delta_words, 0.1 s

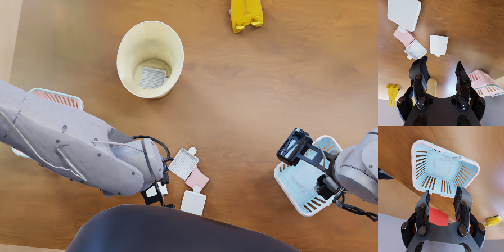R 289 929 65, 0 100 0, 61 0 80, 61. L -98 975 70, 1 100 1, -95 1 -31, 64. Camera 1055, 0 98 18, 100 0 0

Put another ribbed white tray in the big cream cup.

R right 0 open 1 L right 6 down 7 near 5 cw 2 close 1
